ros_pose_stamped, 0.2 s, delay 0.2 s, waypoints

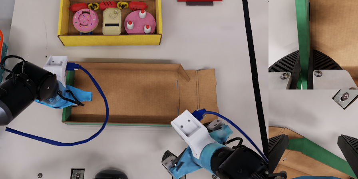R 155 -159 208, 23 17 -96, -61 79 -1, 95. L 268 166 170, 5 0 -100, -2 -100 0, 10. Camera 122 -29 834, 27 1 -96, 0 -100 -1
right_pose: {position: {x: 0.1545, y: -0.1592, z: 0.2076}, orientation: {x: -0.318, y: 0.937, z: 0.042, w: 0.140}}
right_gripper: {position: 0.0953}
left_pose: {position: {x: 0.2682, y: 0.1664, z: 0.1703}, orientation: {x: -1.000, y: 0.009, z: -0.027, w: 0.001}}
left_gripper: {position: 0.0098}

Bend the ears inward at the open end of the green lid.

right_pose: {position: {x: 0.1609, y: -0.1534, z: 0.1842}, orientation: {x: -0.314, y: 0.939, z: 0.043, w: 0.130}}
right_gripper: {position: 0.0956}
left_pose: {position: {x: 0.2682, y: 0.1669, z: 0.1692}, orientation: {x: -1.000, y: 0.013, z: -0.028, w: -0.002}}
left_gripper: {position: 0.0000}
